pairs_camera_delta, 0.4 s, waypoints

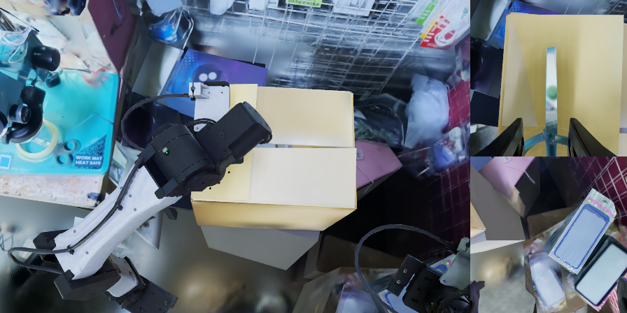R 331 213 728, 23 -7 97, 87 47 -17, 98. L -35 -46 774, 3 -32 95, 100 -2 -4, 33. Camera 1054, 0 -35 -94

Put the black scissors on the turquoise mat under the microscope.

L: position x=+6 y=-5 z=+21 rotation rx=-1.6 ry=-0.1 rz=+1.1 grip=-1
